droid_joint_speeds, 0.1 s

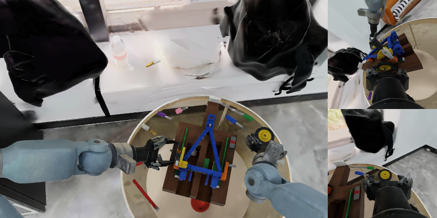R joints -143 -53 80 101 127 13 49, 614 -176 115, 71 -3 -70, -5 -100 0, 93. L joints -21 -18 87 -118 -21 3 0, 436 106 140, 51 -65 -57, -79 -11 -60, 72. Camera 129 17 1232, 37 15 -92, 39 -92 0

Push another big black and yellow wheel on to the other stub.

[-0.01, 0.00, 0.01, 0.00, 0.00, -0.01, 0.00, 0.10, 0.00, 0.00, 0.00, 0.00, 0.00, 0.00, 0.00, 0.36]
